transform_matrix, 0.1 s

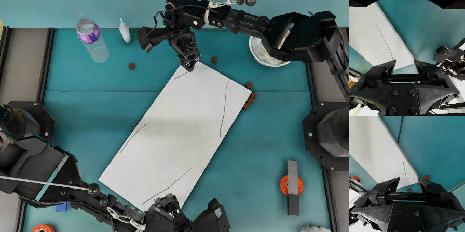R 237 -23 47, -27 -14 -95, 89 35 -30, 61. L -218 22 42, 26 14 -95, -89 -34 -30, 61. Camera -172 3 792, 29 1 -96, 0 -100 -1
right matrix: -0.376 0.887 -0.270 0.237 0.926 0.350 -0.140 -0.023 -0.030 -0.303 -0.953 0.047; gripper: 0.061
left matrix: 0.370 -0.891 0.261 -0.218 -0.928 -0.344 0.143 0.022 -0.038 -0.296 -0.955 0.042; gripper: 0.061

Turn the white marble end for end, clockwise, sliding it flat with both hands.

right matrix: -0.378 0.884 -0.277 0.237 0.926 0.355 -0.130 -0.021 -0.016 -0.305 -0.952 0.037
left matrix: 0.374 -0.888 0.267 -0.217 -0.927 -0.351 0.131 0.019 -0.023 -0.297 -0.955 0.033
